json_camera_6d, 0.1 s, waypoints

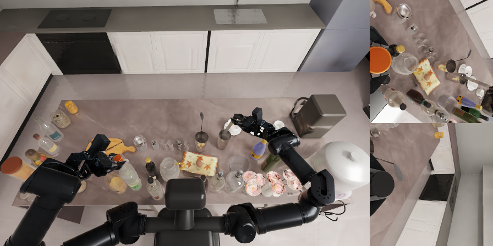R 289 -27 1120, -66 -36 65, 70 -61 38, 28. L -275 160 813, 47 6 88, 70 59 -41, 30. Camera 1297, -1 -57 -82
{"right": {"position": [0.289, -0.027, 1.120], "rotation": [-0.259, -0.706, -0.659, 0.701, -0.607, 0.375], "gripper": 0.028}, "left": {"position": [-0.275, 0.160, 0.813], "rotation": [0.545, -0.804, -0.236, 0.695, 0.591, -0.409], "gripper": 0.030}}

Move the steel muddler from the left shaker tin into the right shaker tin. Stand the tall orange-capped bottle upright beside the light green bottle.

{"right": {"position": [0.292, 0.015, 1.178], "rotation": [-0.256, -0.709, -0.657, 0.703, -0.603, 0.377], "gripper": 0.000}, "left": {"position": [-0.274, 0.233, 0.916], "rotation": [0.542, -0.808, -0.232, 0.696, 0.586, -0.414], "gripper": 0.000}}
